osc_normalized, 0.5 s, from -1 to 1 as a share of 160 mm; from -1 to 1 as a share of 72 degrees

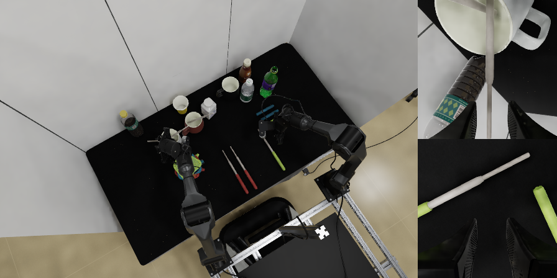R 316 -201 70, 4 1 -100, 89 -45 3, 26. L 506 288 157, 60 31 -74, -75 53 -39, 28. Camera 85 254 1362, 26 -13 -96, -49 -87 -1

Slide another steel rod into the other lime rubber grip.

[0.271, -0.098, -0.228, 0.026, 0.005, 0.290, 0.46, 0.000, 0.000, 0.000, 0.000, 0.000, 0.000, 0.46]
